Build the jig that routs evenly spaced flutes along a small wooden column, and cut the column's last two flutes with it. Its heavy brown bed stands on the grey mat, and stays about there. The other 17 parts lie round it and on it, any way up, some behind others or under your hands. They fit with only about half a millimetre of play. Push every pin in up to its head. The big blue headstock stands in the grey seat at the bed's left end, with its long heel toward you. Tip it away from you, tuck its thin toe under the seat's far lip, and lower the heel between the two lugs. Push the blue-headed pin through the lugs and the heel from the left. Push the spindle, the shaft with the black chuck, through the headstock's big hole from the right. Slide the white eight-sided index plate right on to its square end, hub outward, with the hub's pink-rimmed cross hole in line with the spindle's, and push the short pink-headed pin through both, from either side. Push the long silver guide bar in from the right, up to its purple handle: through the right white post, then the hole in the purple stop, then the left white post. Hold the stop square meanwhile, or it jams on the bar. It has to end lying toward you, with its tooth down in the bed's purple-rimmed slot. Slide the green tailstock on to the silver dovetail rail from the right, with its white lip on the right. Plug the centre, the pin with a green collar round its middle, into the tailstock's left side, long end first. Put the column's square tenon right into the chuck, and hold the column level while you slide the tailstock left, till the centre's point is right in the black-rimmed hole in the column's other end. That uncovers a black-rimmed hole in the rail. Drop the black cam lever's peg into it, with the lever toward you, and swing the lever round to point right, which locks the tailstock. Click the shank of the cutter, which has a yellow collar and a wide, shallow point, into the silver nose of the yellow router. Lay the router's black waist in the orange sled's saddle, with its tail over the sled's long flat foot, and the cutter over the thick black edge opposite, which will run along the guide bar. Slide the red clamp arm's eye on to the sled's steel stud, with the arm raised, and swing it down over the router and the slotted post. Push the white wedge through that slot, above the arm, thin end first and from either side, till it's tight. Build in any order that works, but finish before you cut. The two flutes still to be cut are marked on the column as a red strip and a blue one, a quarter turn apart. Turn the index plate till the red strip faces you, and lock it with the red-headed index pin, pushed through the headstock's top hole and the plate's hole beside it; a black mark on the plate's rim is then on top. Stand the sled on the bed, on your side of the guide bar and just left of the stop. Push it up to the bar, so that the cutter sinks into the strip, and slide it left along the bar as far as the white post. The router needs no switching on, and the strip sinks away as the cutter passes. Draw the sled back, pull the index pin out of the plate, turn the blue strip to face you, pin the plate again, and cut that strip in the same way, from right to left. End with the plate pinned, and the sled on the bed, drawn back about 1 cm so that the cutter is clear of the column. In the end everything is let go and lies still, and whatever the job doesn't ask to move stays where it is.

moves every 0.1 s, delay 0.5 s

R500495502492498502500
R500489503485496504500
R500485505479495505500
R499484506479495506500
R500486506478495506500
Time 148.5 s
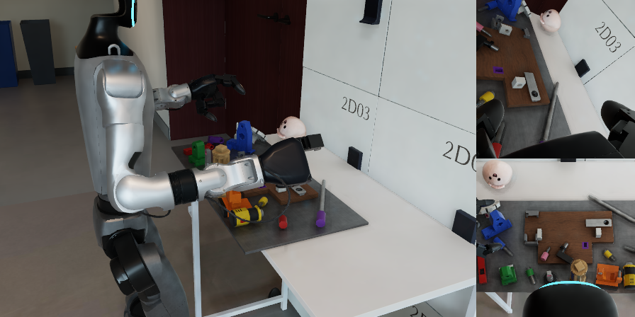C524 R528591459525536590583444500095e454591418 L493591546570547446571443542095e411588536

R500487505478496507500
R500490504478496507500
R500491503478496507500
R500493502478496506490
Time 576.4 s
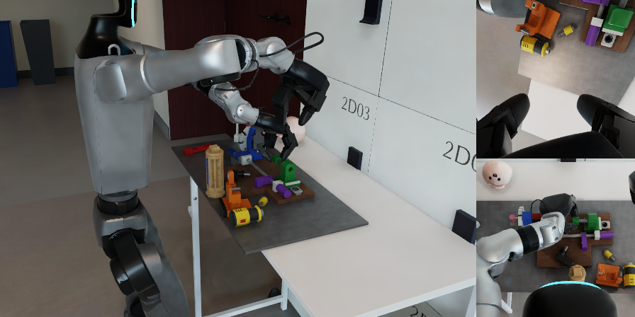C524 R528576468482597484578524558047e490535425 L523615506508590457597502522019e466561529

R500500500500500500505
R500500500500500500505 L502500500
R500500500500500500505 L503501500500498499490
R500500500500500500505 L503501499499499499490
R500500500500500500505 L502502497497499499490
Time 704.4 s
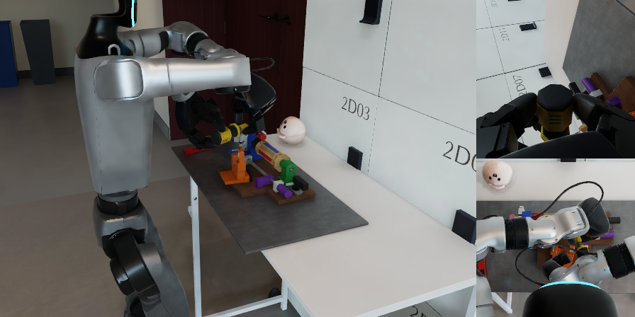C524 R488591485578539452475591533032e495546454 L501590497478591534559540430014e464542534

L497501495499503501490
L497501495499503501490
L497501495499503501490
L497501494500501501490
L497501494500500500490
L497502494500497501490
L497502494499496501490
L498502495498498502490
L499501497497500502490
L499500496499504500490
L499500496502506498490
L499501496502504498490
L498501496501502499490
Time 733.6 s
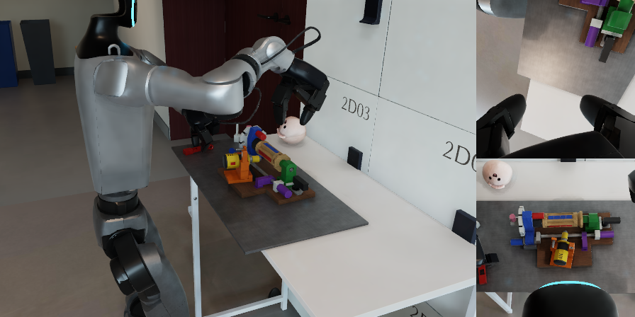C524 R528576468482597484578524558054e492548424 L471628558503600502553500415034e435564552

R500500500500500500505 L497503499500501501486
R500500500500500500505 L498503499
R500500500500500500505 L497503499
R500500500500500500505 L498503499
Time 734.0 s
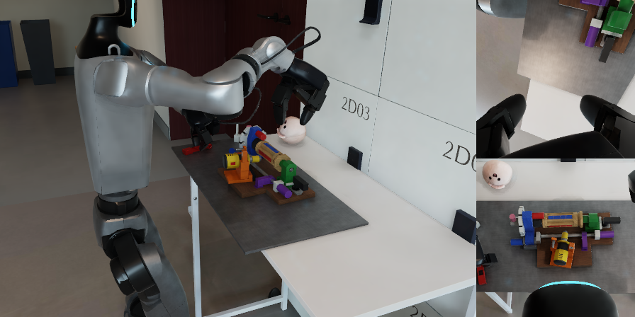C524 R528576468482597484578524558054e492548424 L471628558503600502553500415017e435564552

R500500500500500500505 L498502499
R500500500500500500505 L498502499
R500500500500500500505 L498502499
R500500500500500500505 L498502500
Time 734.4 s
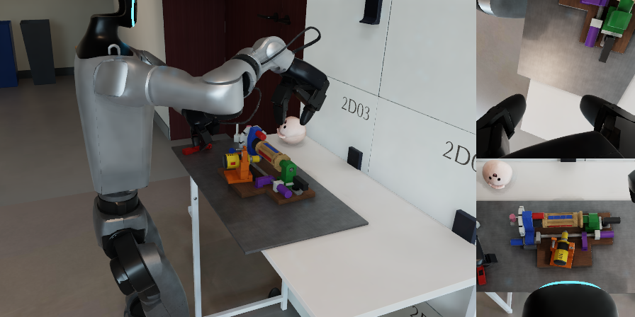C524 R528576468482597484578524558054e492548424 L471628558503600501553499415017e435563553

R500500500500500500505 L498502500
R500500500500500500505 L498502499
R500500500500500500505 L498502499
R500500500500500500505 L498502499
R500500500500500500505 L498502500
R500500500500500500505 L498502500
R500500500500500500505 L498491499
R500500500500500500505 L498481499500499502490
R500500500500500500505 L504476490495495502490
R500500500500500500505 L515474482490491499490
R500500500500500500505 L517480481490490498490
R500500500500500500505 L515484486492492498490
R500500500500500500505 L514486490493493497490
R500500500500500500505 L511488492494494498490
R500500500500500500505 L511488493495494497490
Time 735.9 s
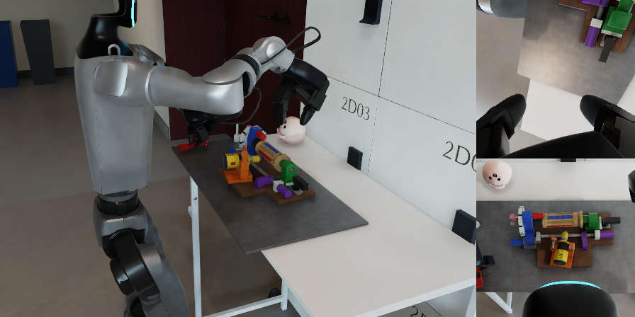C524 R528576468482597484578524558054e492548424 L468624556496600499556502417017e432560554

R500500500500500500505 L510489493495494498490
R500500500500500500505 L510490494495494497490
R500500500500500500505 L510491497497496496490
R500500500500500500505 L509491500498497496490
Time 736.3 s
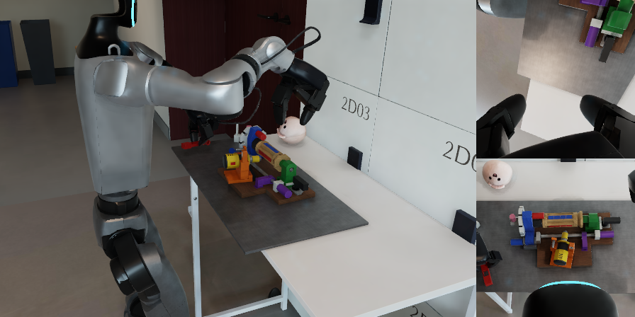C524 R528576468482597484578524558054e492548424 L470622552494600492562497422017e431559555

R500500500500500500505 L508492502499498496490
R500500500500500500505 L508492502499498496490
R500500500500500500505 L508492502500499496490
R500500500500500500505 L508492501499499496490
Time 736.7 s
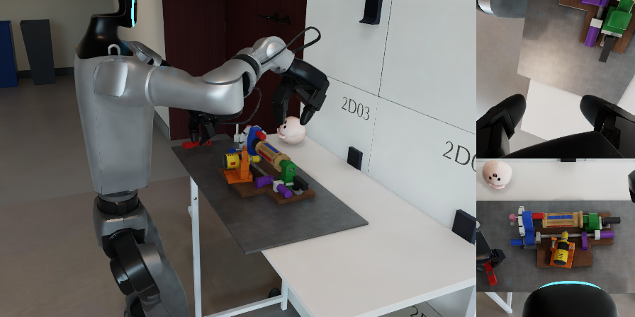C524 R528576468482597484578524558054e492548424 L471621549493599487566495425017e430558555

R500500500500500500505 L507493501499499496490
R500500500500500500505 L505494500499499497490
R500500500500500500505 L503497501
R500500500500500500505 L502498500
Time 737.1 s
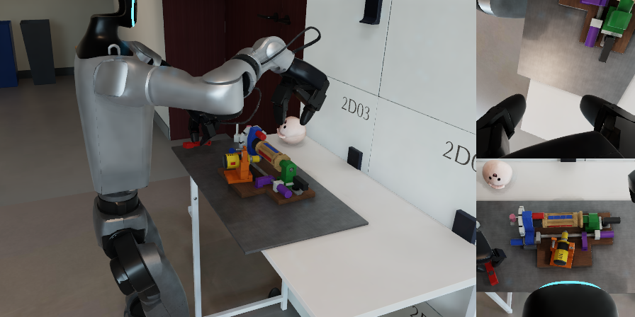C524 R528576468482597484578524558054e492548424 L471621549493599486567494426017e430558555

R500500500500500500505
R500500500500500500505
R500500500500500500505
R500500500500500500505
